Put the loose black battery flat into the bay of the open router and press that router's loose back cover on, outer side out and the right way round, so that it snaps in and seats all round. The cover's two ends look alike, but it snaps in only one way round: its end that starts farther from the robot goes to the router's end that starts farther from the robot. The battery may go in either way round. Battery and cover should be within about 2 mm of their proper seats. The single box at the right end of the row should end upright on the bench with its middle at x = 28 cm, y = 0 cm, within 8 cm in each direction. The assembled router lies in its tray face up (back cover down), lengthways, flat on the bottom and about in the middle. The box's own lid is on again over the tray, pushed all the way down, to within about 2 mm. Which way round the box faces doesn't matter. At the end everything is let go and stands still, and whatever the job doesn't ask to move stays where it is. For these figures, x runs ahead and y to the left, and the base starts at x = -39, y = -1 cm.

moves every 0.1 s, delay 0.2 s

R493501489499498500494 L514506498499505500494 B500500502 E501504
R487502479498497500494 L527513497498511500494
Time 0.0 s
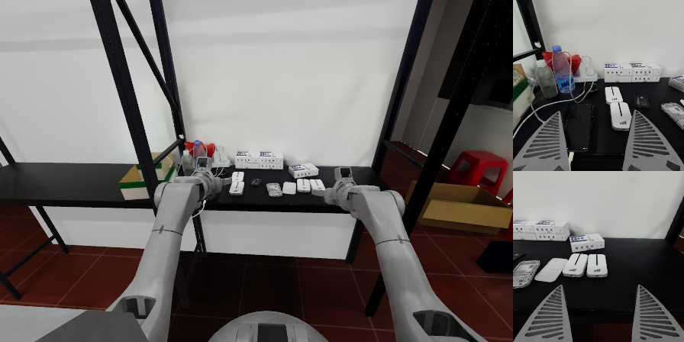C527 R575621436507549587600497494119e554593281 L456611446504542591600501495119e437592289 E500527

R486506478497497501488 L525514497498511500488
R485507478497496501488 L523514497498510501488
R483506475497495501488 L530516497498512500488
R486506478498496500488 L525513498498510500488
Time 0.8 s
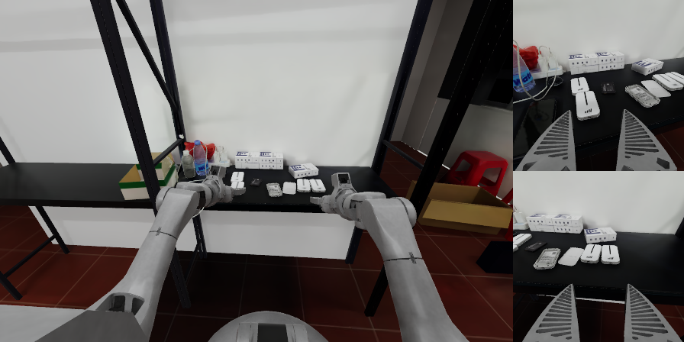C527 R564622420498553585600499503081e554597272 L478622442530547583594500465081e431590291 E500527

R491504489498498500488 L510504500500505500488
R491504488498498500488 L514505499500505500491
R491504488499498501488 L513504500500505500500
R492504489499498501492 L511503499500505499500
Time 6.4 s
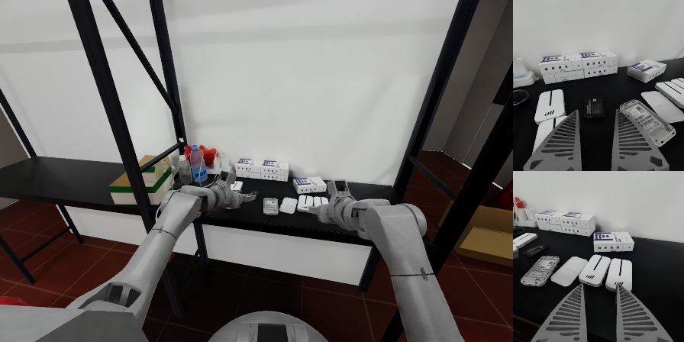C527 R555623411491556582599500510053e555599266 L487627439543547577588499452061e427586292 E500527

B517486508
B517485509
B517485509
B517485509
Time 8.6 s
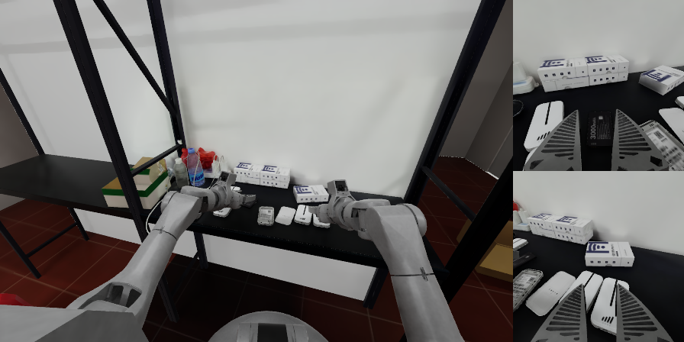C527 R564621414492556582600500510053e563596268 L497626442543547577587499451061e436583295 E500527

L499509500
L499509500
L499509500
L499508499
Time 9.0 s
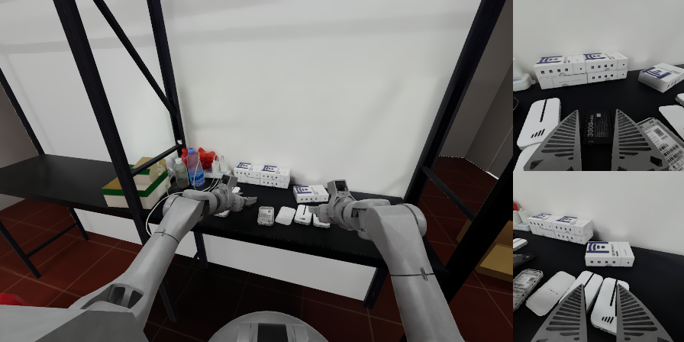C527 R564621414492556582600500510053e563596268 L498629442544547577587499451061e437584295 E500527

L498506499
L498504500
L498503500
L498502500
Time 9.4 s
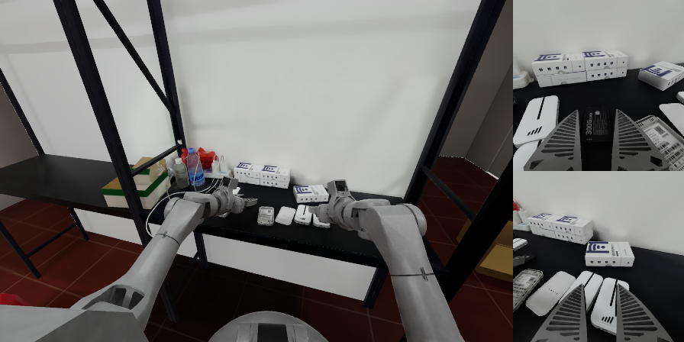C527 R564621414492556582600500510053e563596268 L498630442544547577587499451061e437584295 E500527

L497501500
L497501500
L498501500
hold
hold
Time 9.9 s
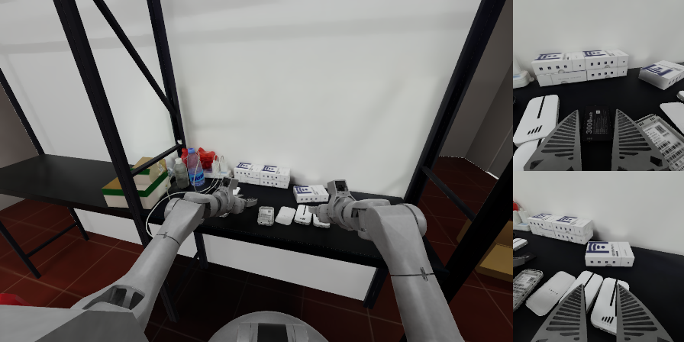C527 R564621414492556582600500510053e563596268 L498630442543547577587499452061e437584295 E500527

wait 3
L500504500
L499509500
L499509499
L500506499
L501503500
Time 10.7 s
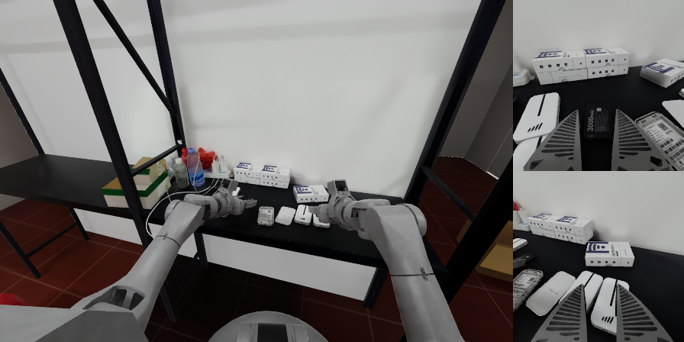C527 R564621414492556582600500510053e563596268 L497633442543547577588499452061e437584295 E500527

hold
L501501500500500500494
L500501500500500500494
L501500499500500500488
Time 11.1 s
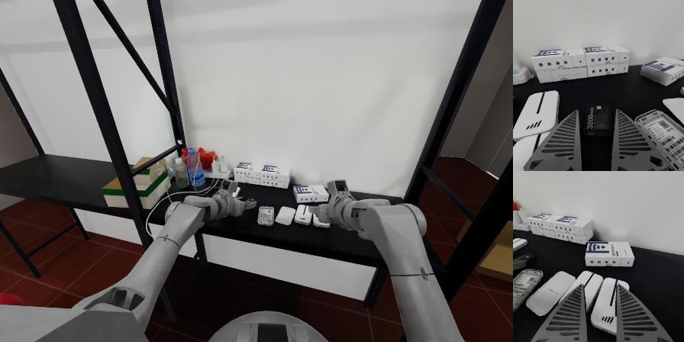C527 R564621414492556582600500510053e563596268 L497633442543547577588500452057e437584294 E500527

L501500499500500500488
L501501499500500500488
L500501500500500500488
L500500500500500500494
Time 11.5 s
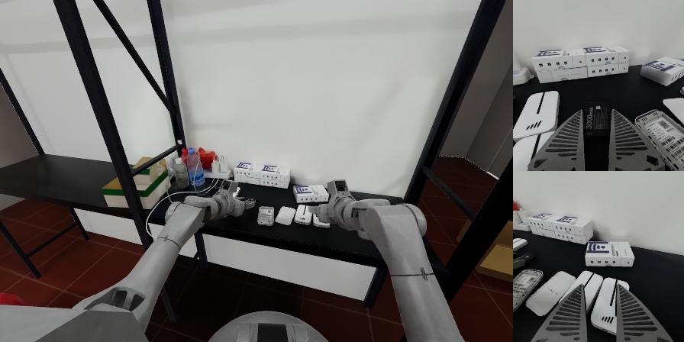C527 R564621414492556582600500510053e563596268 L497633442543547577588500452046e437584294 E500527

L500500500500500500494
L500491500500500500494
L500481500500500500504
L499475501
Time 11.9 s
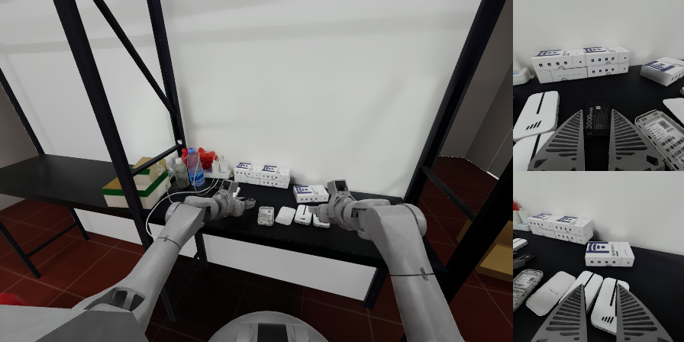C527 R564621414492556582600500510053e563596268 L497633441543547577588500452046e437584294 E500527

L498473501
L508482491496495499500
L519492480492490498500
L518498483495493498500
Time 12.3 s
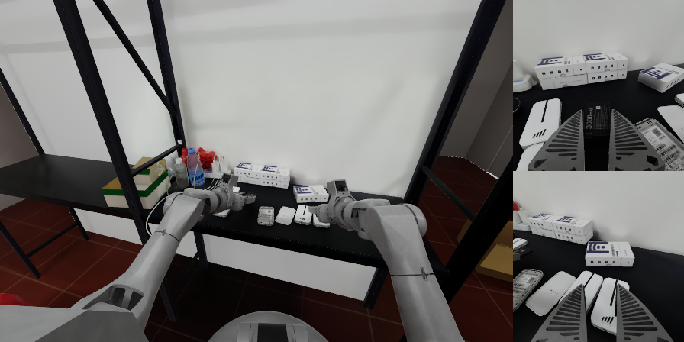C527 R564621414492556582600500510053e563596268 L498625440540549577589499455046e439585294 E500527

L518500482495492498500
L519501477492488498500
L519499482495493497500
L518498484496494497500
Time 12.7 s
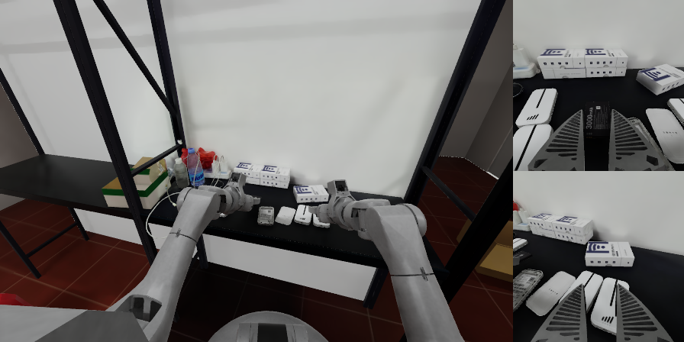C527 R564621414492556582600500510053e563596268 L504626431529557577595494469046e450589291 E500527

L514501483495491499500
L519499483495492498500
L513499490497496498500
L510498492498496498500
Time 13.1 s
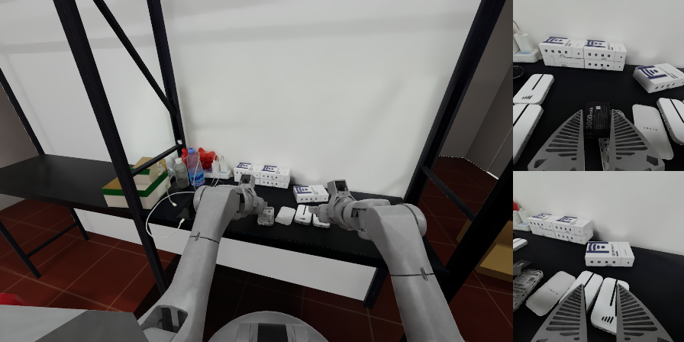C527 R564621414492556582600500510053e563596268 L510626424522561576597491479046e462591288 E500527

L507499492498495499500
L509499491498496499500e509500498
L507499493498496499500e503500500
L505499495499497500500
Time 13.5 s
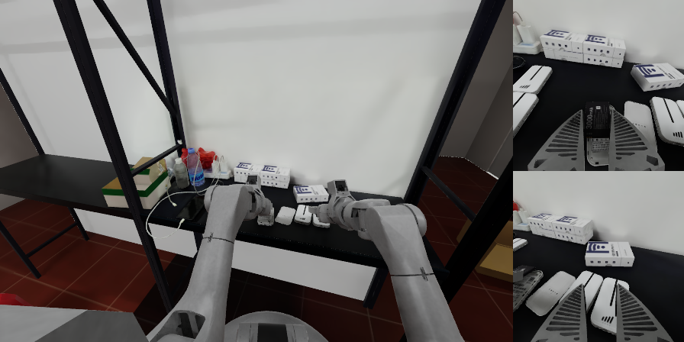C527 R564621414492556582600500510053e563596268 L513626421518563575598489486046e469591286 E500527

L506499495499498499500
L507499495499498499500
L505499495499497499500
L504499496e499500501
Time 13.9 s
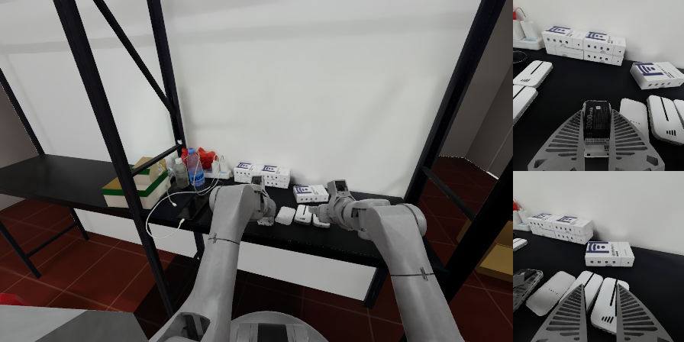C527 R564621414492556582600500510053e563596268 L515626419515565575599489490046e471591285 E500527

L503499498e494500503
L497498502
L499497502
L501496502
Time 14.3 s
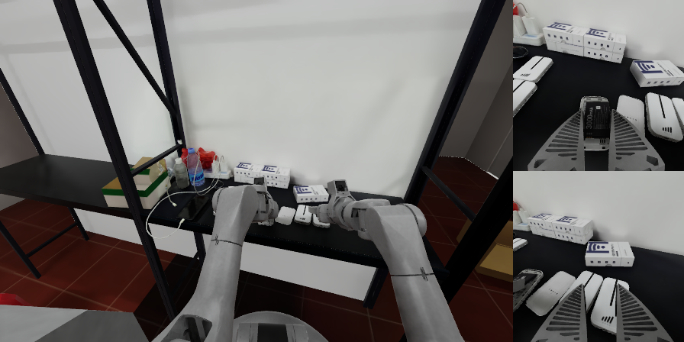C527 R564621414492556582600500510053e563596268 L516627417514566574599489492046e471591285 E500527

L501496502
L501497502
L500498501
hold
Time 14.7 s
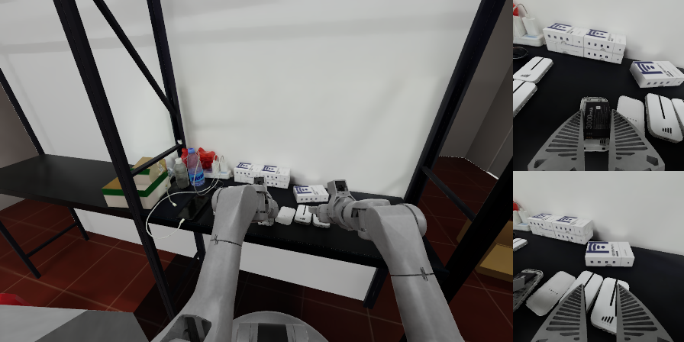C527 R564621414492556582600500510053e563596268 L516626417514565574599488491046e471591285 E500527

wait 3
L496505503499498500500
L492510506499497500500
L495506505
L498502502e495500502
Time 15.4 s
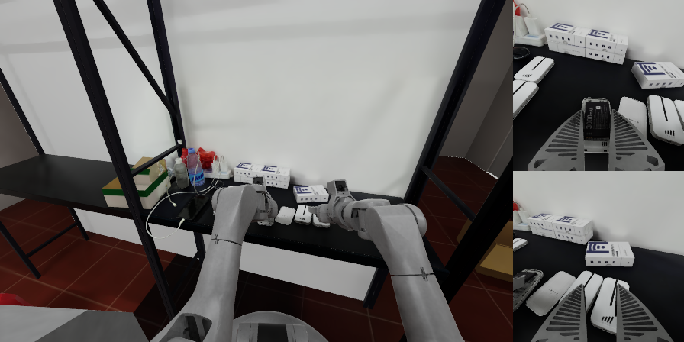C527 R564621414492556582600500510053e563596268 L515628419513566574599488494046e471590285 E500527

Le495500501
hold
hold
hold
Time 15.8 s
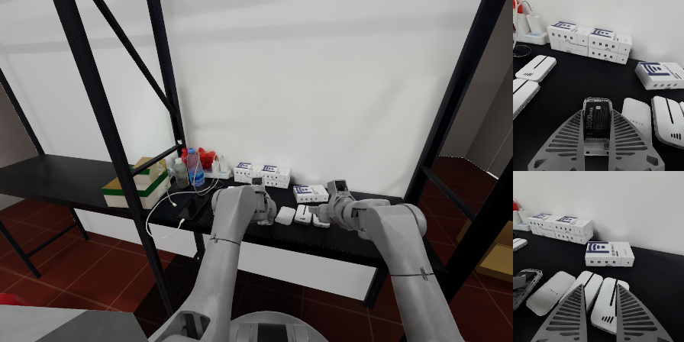C527 R564621414492556582600500510053e563596268 L514628419512566574599488494046e470590286 E500527

hold
L500500500500500500514
L500500500500500500510
L500500500500500500506
hold
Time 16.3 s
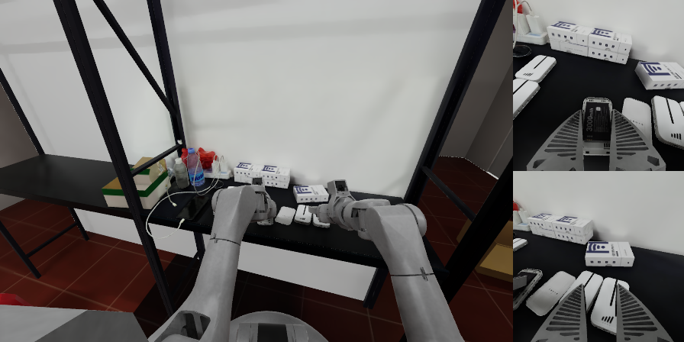C527 R564621414492556582600500510053e563596268 L514628419512566574599488494055e470590286 E500527

hold
hold
R489500510501502500500 L497492494
R478500520502504500500 L495484489501501501500
R480498517503504500500 L497489490
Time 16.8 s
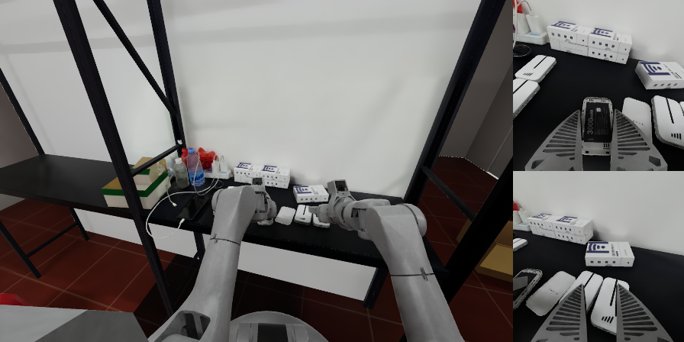C527 R563621415493556582600500509053e561595269 L513627419512566575599488494055e470590286 E500527

R483497515502504500500 L491495507501502501523
R482499517502504500500 L485496522502504501523e467494521
R479497519503504500500 L480493530503504502512e460490526
R480498519502504500500 L471492534504503504500
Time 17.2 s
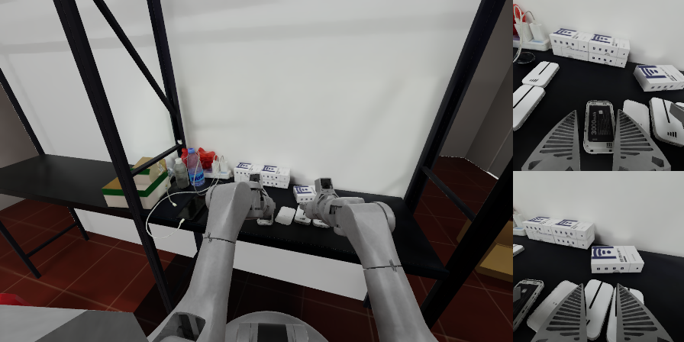C527 R555621422498554584600500503053e553593272 L513624420516564575599488489076e465590288 E500527

R479498519502504500500 L477491534504504503500
R479496519503504500500 L480491532503504503500
R478497519503504501500e491492511 L481491532503504503500
R478497519502504500500e494492513 L481491533504505502500
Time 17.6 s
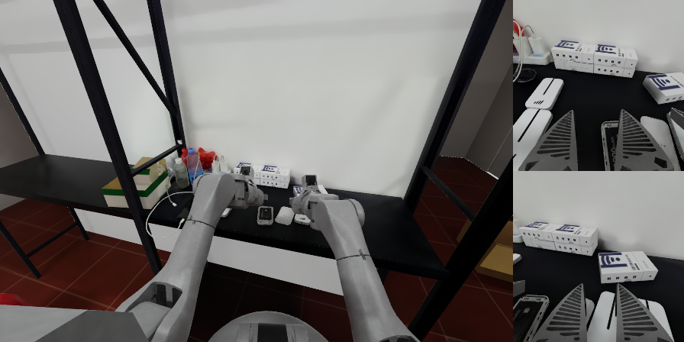C527 R547621429503551586600499497053e546589275 L503621434517562577598493484077e453585298 E500527

R483497518502504499500 L482492530504504502500
R487496513 L486494519502502502500
R488497510502501501500 L490495516502502501500
R490498510502502500500e503498508 L491495516502502501500
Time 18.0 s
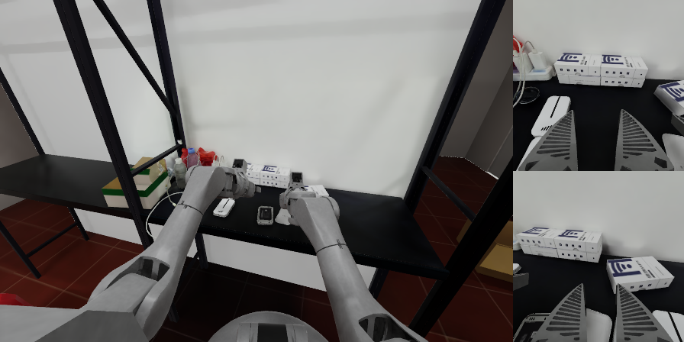C527 R540621436507550587600500492053e543586280 L498619445519559579598497479077e446578305 E500527

R491498509e505498509 L489496515
R497498509501502499500 L491496513502501501500
R496498507 L493496510
R493498505e505500505 L493497508501501501500
